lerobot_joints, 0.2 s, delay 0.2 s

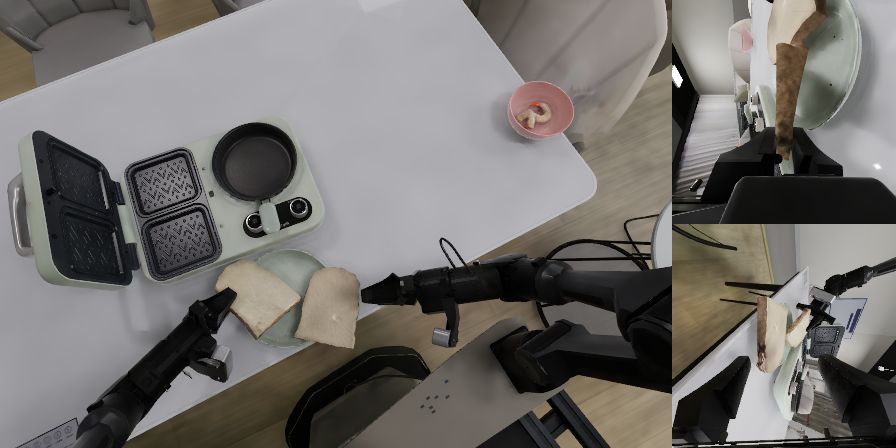R joints 4 85 -11 -73 -60 -70, 200 -100 87, 34 85 -40, 16 36 92, 83. L joints 2 108 -34 75 -59 67, 320 127 69, 39 -81 -43, -21 37 -90, 14. Camera 156 4 775, 27 -14 -95, -47 -88 0
{"right_j1.pos": 4.0, "right_j2.pos": 84.7, "right_j3.pos": -10.6, "right_j4.pos": -73.0, "right_j5.pos": -60.0, "right_j6.pos": -69.9, "right_grip.pos": 100, "left_j1.pos": 1.7, "left_j2.pos": 108.4, "left_j3.pos": -33.8, "left_j4.pos": 75.1, "left_j5.pos": -59.1, "left_j6.pos": 67.1, "left_grip.pos": 17}

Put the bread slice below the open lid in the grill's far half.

{"right_j1.pos": 4.0, "right_j2.pos": 84.7, "right_j3.pos": -10.6, "right_j4.pos": -73.0, "right_j5.pos": -60.0, "right_j6.pos": -69.9, "right_grip.pos": 100, "left_j1.pos": 2.3, "left_j2.pos": 103.5, "left_j3.pos": -33.8, "left_j4.pos": 79.1, "left_j5.pos": -57.4, "left_j6.pos": 61.4, "left_grip.pos": 15}
